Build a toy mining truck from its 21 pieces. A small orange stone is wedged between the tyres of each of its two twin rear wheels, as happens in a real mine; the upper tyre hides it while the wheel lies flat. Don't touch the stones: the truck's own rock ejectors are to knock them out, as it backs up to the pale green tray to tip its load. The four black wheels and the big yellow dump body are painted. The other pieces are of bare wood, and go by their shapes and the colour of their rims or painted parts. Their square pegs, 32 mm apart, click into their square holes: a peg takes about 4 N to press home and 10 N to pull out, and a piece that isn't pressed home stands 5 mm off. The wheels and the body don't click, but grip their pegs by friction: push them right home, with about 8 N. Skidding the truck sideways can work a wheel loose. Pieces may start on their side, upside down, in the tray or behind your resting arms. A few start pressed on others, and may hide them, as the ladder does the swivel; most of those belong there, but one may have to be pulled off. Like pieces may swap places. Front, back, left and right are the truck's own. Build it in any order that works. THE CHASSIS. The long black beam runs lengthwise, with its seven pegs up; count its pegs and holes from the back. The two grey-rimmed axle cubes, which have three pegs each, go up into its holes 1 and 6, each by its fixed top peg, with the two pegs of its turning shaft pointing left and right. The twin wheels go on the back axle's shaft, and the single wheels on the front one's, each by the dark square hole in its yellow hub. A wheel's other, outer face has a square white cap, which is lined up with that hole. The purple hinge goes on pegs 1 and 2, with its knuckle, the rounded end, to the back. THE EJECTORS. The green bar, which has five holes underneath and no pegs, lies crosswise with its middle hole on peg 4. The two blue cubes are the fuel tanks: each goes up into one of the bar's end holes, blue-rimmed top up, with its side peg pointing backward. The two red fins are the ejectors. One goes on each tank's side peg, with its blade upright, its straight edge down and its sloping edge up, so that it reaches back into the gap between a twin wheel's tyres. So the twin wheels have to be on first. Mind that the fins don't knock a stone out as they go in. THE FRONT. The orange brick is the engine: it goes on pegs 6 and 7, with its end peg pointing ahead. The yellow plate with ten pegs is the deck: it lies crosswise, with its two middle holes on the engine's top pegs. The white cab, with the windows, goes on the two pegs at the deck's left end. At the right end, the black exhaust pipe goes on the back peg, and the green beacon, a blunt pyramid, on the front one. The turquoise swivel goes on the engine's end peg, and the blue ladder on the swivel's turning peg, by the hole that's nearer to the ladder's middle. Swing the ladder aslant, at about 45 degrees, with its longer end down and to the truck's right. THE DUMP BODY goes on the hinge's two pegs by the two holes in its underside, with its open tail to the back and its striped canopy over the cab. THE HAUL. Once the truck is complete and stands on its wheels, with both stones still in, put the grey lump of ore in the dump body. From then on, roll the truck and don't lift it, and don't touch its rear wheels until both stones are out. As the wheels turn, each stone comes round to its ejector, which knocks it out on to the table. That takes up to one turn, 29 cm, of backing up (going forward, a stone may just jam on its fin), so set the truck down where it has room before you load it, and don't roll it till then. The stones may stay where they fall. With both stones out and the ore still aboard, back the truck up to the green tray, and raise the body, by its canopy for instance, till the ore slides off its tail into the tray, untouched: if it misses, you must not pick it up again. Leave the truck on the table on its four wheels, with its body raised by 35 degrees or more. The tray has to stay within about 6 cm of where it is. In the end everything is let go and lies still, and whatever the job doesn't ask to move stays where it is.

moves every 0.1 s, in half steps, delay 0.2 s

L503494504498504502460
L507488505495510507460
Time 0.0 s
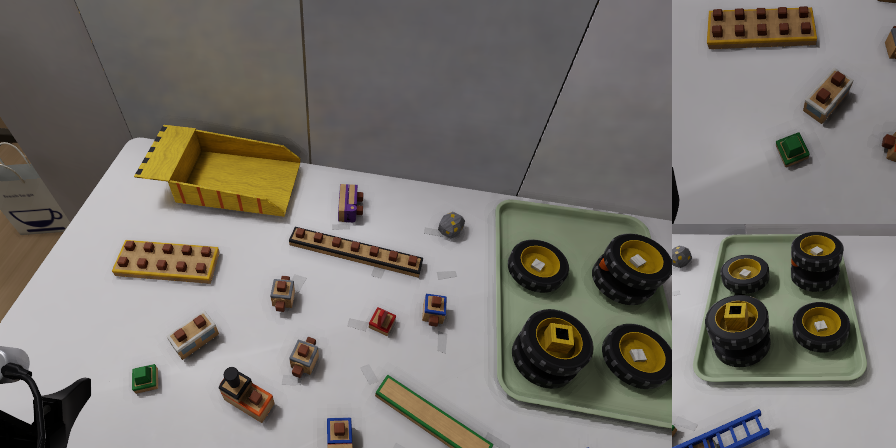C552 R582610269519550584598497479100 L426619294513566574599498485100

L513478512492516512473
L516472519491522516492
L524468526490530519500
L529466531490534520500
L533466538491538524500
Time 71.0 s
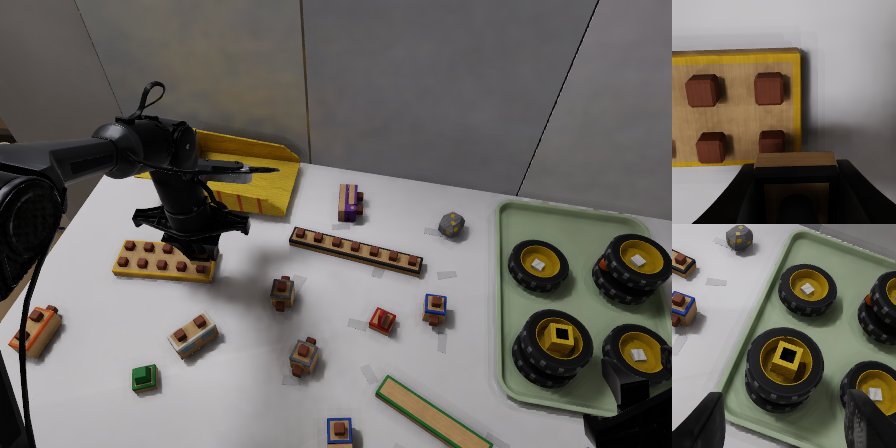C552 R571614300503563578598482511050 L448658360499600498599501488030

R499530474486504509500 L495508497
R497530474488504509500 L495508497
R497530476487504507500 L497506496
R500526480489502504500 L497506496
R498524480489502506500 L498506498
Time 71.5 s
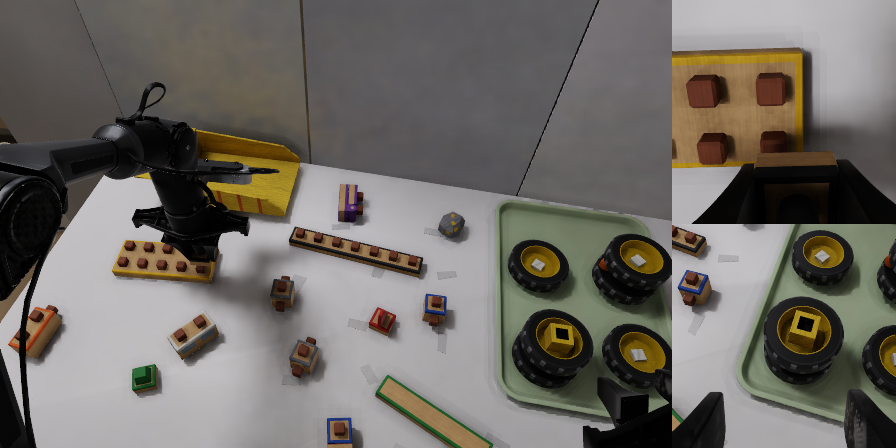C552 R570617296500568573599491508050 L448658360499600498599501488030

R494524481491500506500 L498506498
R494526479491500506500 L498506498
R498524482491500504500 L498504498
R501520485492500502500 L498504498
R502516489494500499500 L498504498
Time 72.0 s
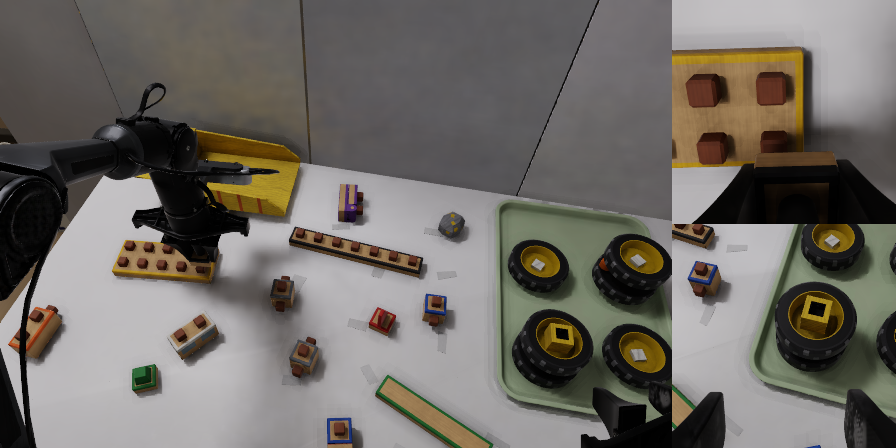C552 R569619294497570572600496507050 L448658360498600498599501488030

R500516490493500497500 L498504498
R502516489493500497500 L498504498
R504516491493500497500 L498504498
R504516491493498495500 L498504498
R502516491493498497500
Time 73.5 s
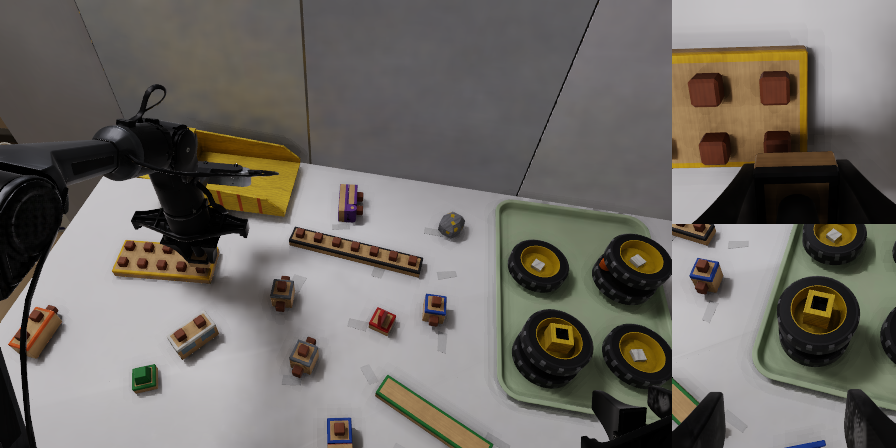C552 R569620294497570571600498506050 L447659360498600497599502488030

R500514492493498497500
R500514492
R502514491495500497500 L496508501
R502514491495500497500 L493512504
R502514491494500499500 L491514504
R504514491493500497500 L492514502
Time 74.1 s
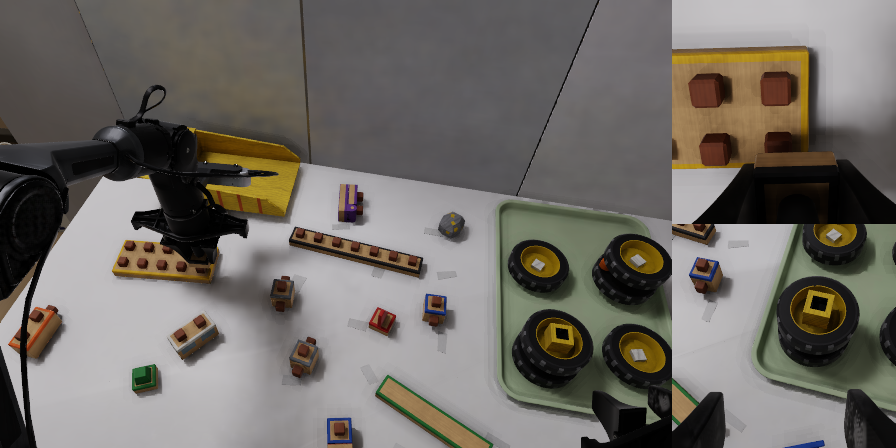C552 R569620294497570571600498507050 L447659360498600497599502488030

R500514492493498497500 L494514501
R502514491493498497500 L496512503
R502514491493498497500 L498512502
R500514492495498497500 L500512502
R500514492 L500508500
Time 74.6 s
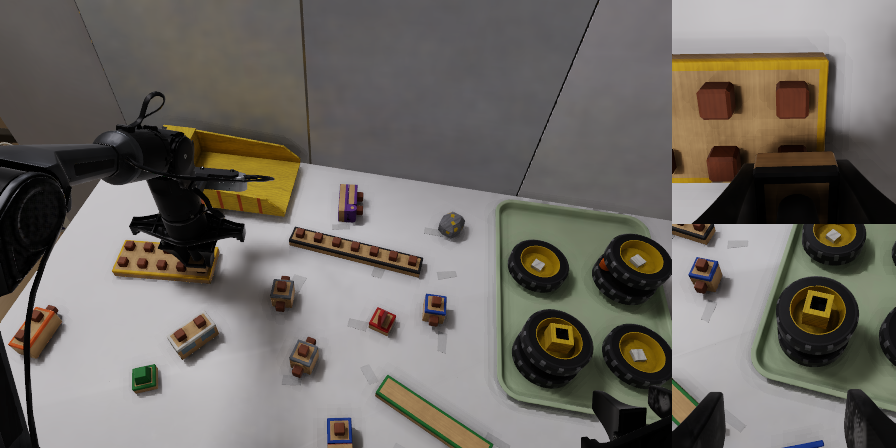C552 R569620294497570571600497507050 L445662360498600497599502490030

R502514491 L500504500
R502514491493500497500
R502514491495500497500
R502514491
R504514491495500497500
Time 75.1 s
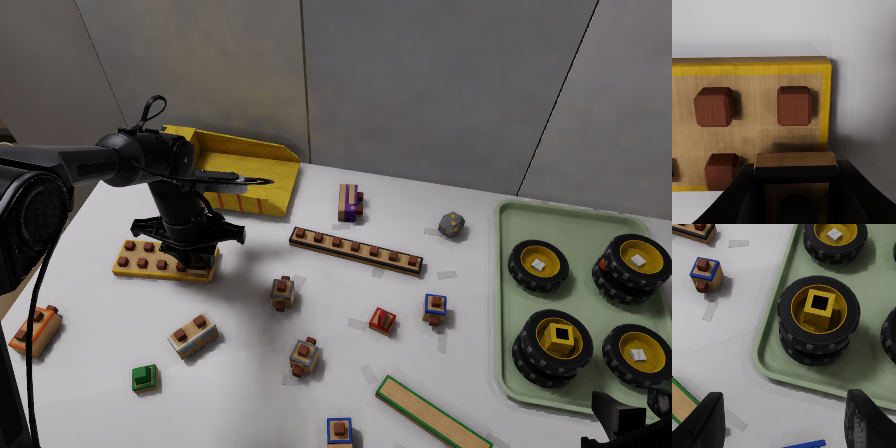C552 R569620293497571571600498506050 L445664360498600497599502490030

R504514491495498497500
R504514491495498495500
R502514491495498497500
R500514492493500497500
R503514493493500497500
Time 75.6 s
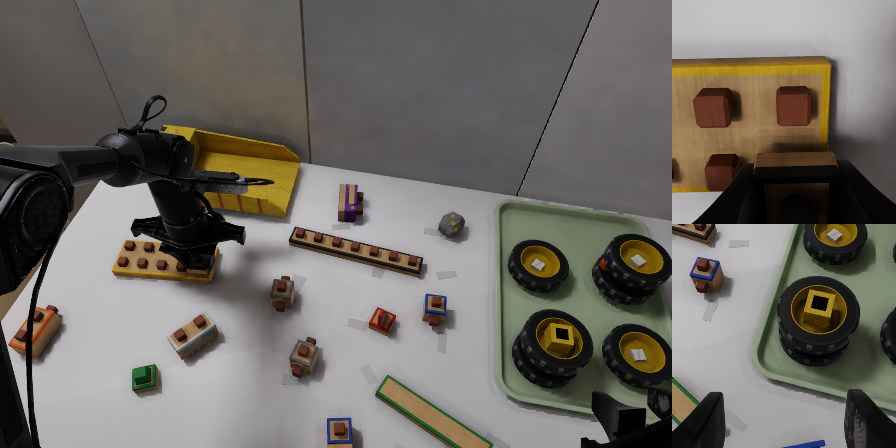C552 R569620293497570571600498507050 L445664360498600497599502489030

R502514491493500497500
R505514493495498495500
R503514493495498497500
R502514491495498497500 L500502500
R502514491493498497500 L500506500
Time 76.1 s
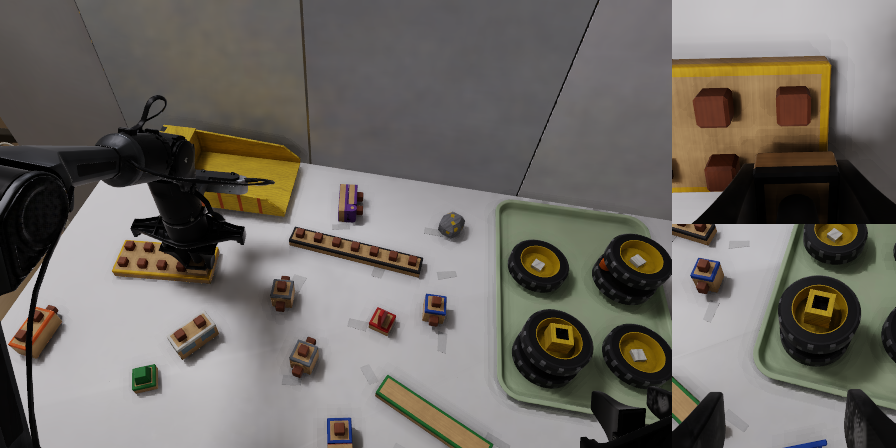C552 R569620293497570571600498506050 L445664360498600497599502489030

R503514493493500497500 L500508500
R503514493493500497500 L500508500
R502514491 L500508500
R503512493 L500508500
R503514493495500497500 L500506498
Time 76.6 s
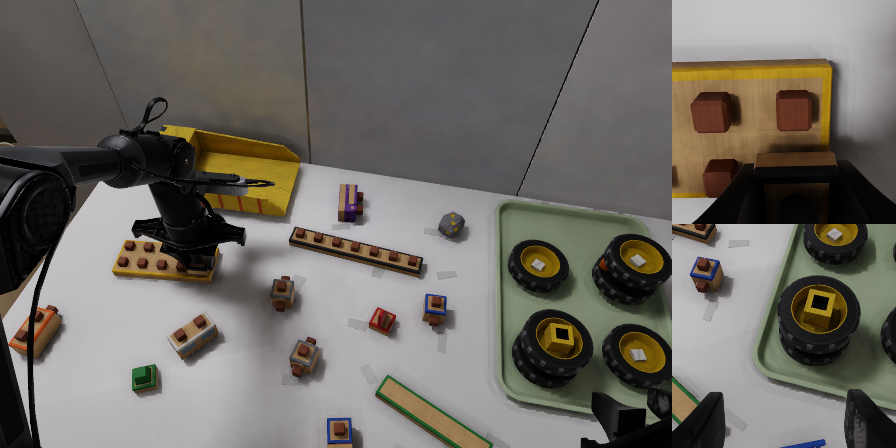C552 R569620293497571571600498506050 L445665360498600497599502489030

R505514493495498497500
R505514493495498497500
R503512493495498495500
R501512494
R503512493
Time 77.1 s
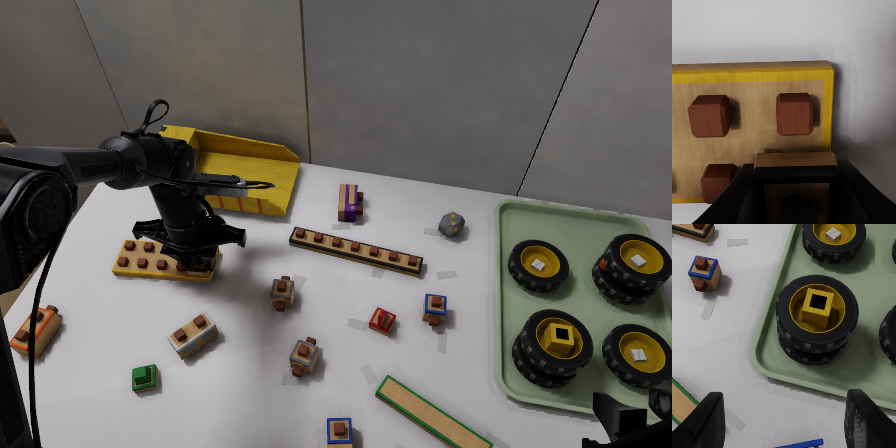C552 R569620293497571571600498507050 L445665360498600498599502489030

R503512493495500497500
R503512493495498497500
R503514493495498497500
R500514492495498497500
R501512494
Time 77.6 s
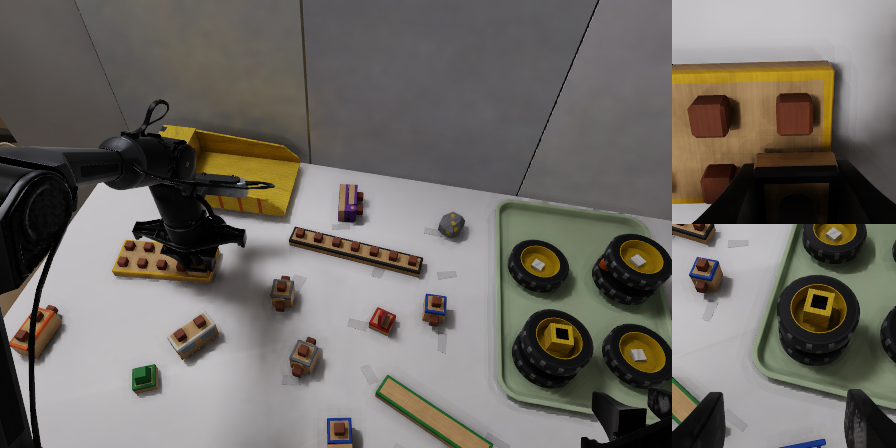C552 R569620293497571571600498506050 L445665360498600498599502489030

R501512494
R503512493495498497500
R503514493495498497500
R500514492495498497500 L500504498
R501512494 L500506498
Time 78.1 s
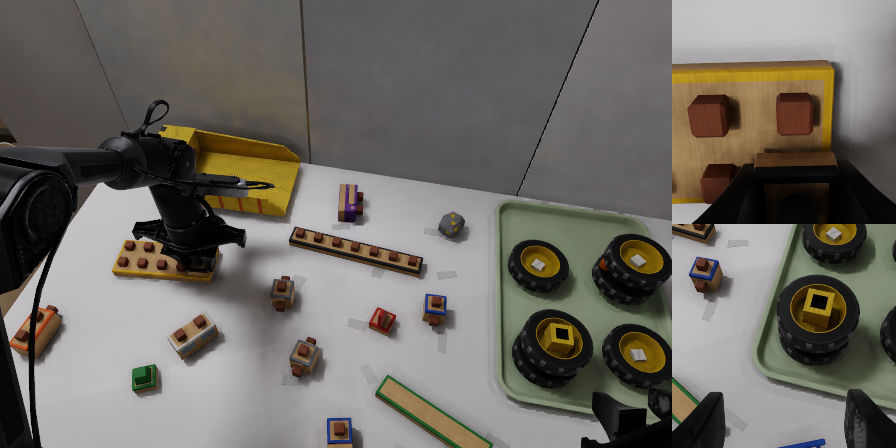C552 R569620293497571571600498506050 L445666360498600498599502489031

R501512494 L499510496
R503512493 L499510496
R503512493495498497500 L501512496496500501490
R503512493495498497500 L501514494
R501512494495498497500 L501516494
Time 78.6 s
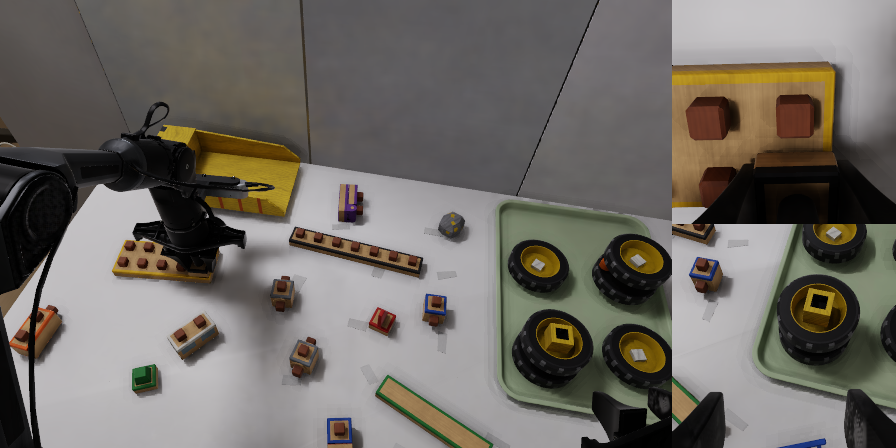C552 R569620293497571571600498506050 L445666360498600498599502489031

R501512494 L498518492
R501512494 L498520492494500501490
R503512493 L500522490494500501490
R503512493495500497500 L500518492494500501490
R503512493495498497500 L498518492
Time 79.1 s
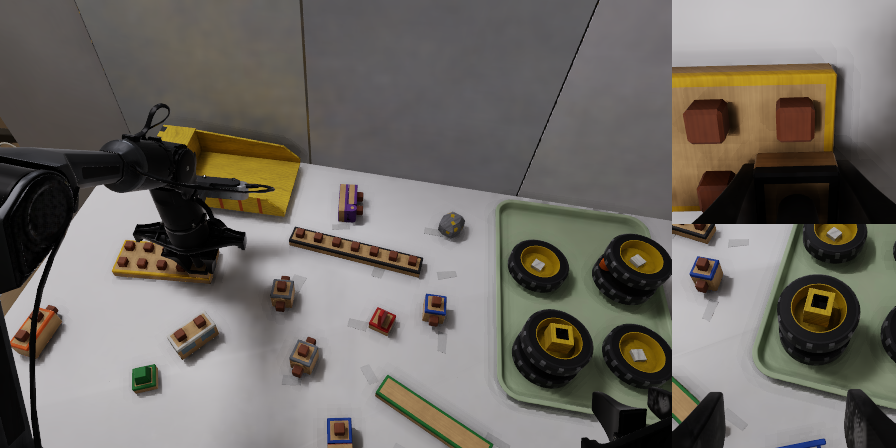C552 R569620293497571571600498506050 L445667360498600498599502489031

R503512493495498497500 L498518492
R501514494495498497500 L498518492
R501512494 L500518492
R501512494 L498518492
R503512493 L498518492
